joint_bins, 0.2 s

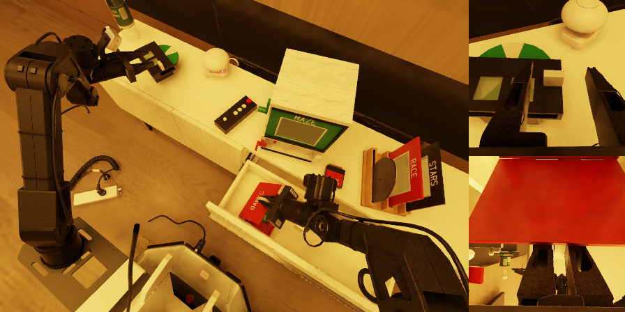R joints 29 116 -65 -7 27 119, 333 -38 283, 1 70 -71, -100 1 0, 8. L joints 37 118 -57 -81 -55 -6, 491 494 399, 91 -33 -26, -35 -94 0, 44. Camera 183 -33 919, 32 21 -92, 54 -84 0

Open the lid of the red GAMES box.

121 125 133 128 133 123 0 128 128 128 128 128 128 111
